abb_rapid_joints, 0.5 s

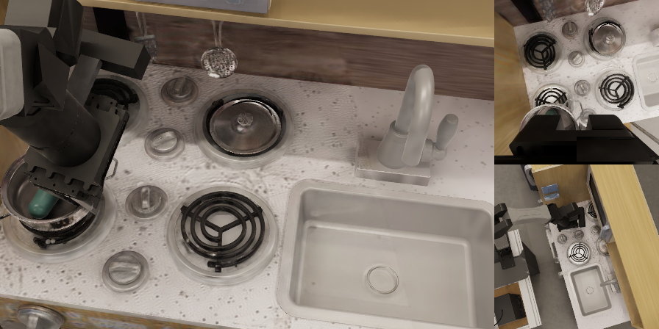R joints 5 98 60 -33 6 16, 327 21 94, 34 -7 -94, -21 -98 0, 9. Camera 2 -198 645, 59 9 -80, 15 -99 0
MoveAbsJ [4.6,97.8,60.3,-33.1,5.7,15.7], vmax, fine, tool0;
g_MoveTo 8.8;

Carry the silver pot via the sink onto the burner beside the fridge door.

MoveAbsJ [8.4,108.4,60.3,-23.5,8.3,22.7], vmax, fine, tool0;
g_MoveTo 0.0;
